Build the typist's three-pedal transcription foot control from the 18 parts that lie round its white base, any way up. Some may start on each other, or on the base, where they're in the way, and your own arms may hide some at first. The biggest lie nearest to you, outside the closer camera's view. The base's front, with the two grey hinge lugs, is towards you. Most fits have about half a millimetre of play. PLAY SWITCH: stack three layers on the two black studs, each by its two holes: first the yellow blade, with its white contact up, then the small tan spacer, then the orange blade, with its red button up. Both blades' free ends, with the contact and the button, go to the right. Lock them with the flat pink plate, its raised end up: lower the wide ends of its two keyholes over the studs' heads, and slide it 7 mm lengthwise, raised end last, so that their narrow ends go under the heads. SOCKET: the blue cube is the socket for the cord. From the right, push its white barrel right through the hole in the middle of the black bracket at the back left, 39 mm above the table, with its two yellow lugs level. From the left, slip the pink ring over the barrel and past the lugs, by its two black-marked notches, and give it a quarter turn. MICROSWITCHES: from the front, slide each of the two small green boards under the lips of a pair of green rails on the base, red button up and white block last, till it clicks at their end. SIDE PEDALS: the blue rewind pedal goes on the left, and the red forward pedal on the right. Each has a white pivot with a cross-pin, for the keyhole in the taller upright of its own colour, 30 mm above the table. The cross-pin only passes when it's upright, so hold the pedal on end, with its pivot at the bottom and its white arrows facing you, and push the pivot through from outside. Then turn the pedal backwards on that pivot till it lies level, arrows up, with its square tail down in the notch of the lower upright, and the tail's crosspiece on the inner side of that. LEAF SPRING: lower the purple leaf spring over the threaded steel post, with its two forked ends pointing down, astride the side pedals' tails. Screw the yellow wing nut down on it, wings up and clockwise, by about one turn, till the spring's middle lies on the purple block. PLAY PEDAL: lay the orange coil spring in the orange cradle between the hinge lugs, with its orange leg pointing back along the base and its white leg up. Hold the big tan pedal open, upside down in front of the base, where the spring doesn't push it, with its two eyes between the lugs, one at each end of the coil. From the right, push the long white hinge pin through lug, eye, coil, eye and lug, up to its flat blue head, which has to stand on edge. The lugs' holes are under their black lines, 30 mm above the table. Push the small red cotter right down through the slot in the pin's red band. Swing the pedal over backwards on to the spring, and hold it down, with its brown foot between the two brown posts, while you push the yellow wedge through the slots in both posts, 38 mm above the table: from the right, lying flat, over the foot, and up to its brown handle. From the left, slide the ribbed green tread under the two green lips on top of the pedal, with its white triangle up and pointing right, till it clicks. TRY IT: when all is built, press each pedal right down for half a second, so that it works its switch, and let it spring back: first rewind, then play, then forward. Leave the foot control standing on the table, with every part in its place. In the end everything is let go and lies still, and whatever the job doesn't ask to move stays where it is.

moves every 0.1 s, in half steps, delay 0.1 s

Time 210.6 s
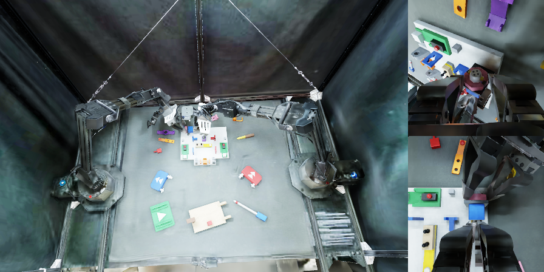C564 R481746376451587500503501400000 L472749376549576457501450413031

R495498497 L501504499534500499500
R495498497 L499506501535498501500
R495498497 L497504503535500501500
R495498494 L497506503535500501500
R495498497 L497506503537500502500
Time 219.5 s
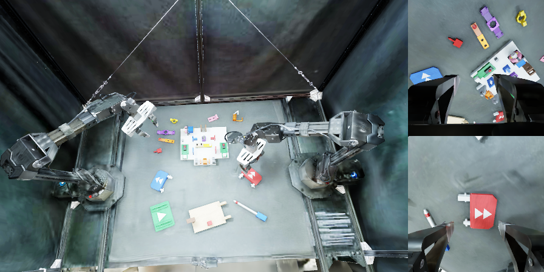C564 R542742324501596471432479429064 L439717359524597501436516425045

R531538496496502487500 L443476508498492518500
R530536497496500487500 L439474506497490521500
R531536496498500486500 L433474506499488523500
R530534497496500487500 L445478504500488518500
R531532499495500486500 L456494505499490514500
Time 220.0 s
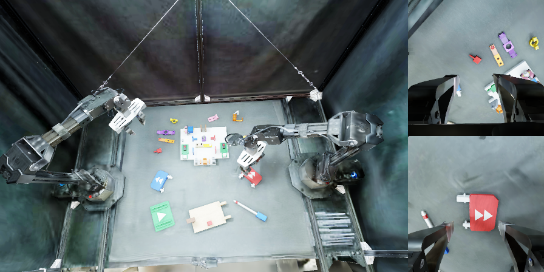C564 R543744323500596471432479430064 L426713359508600500437505422045

R531528502495500486500 L464506505499492511500
R531526502496500487500 L470512503500492508500
R531526502498500486500 L474512501500492508500
R530524503496500487500 L480510502498494507500
R531524502496500487500 L484512501498494504500
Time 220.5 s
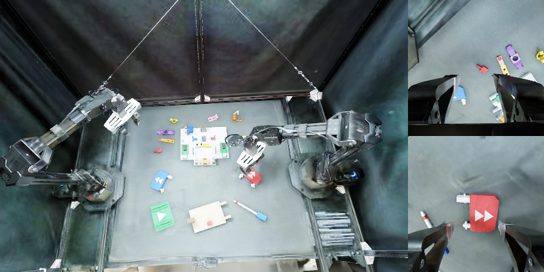C564 R543745323501596471432479430064 L420714359502600500439501420045

R531524502498500486500 L489514502500494503500
R531524502498500486500 L491518502
R530524503496500487500 L493518501
R531524502496500487500 L493512501
R531524502496500487500 L493508501
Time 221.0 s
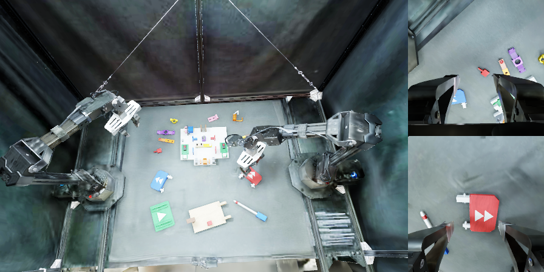C564 R543745323501596471432479430064 L419718359501600500440501420045

R530524503496500487500 L493504501
R530524503496500487500 L493502501
R530524503496500487500 L494502503
R530524503496500487500 L494502503
R530524503496500487500 L494502503
R525518504499500490500 L493502501
R524516503499500490500 L494502503
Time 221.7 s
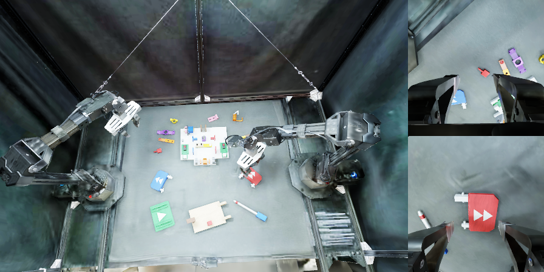C564 R544746323502596471432480430064 L419718359501600500440501420045

R522516504498502491500 L494502503
R521514503498502491500 L494502503
R520514504498502491500 L496502501
R520514504498502491500 L496502501
R520514504498502491500 L496502501
R520514504498502491500
R521514503498500491500
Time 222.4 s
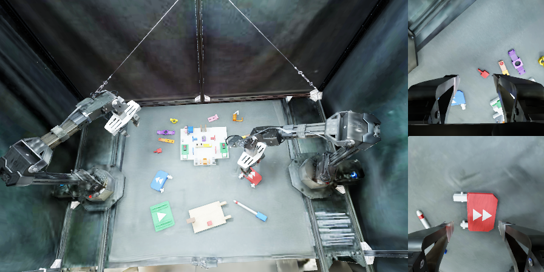C564 R544746323503596471432480430064 L419718360501600500441501419045

R520514504498502491500
R520514504498502491500
R520514504498502491500
R520514504498502491500
R520514504498502491500
R517512504499500493500
R515510502500500494500
R514510501
R514510501
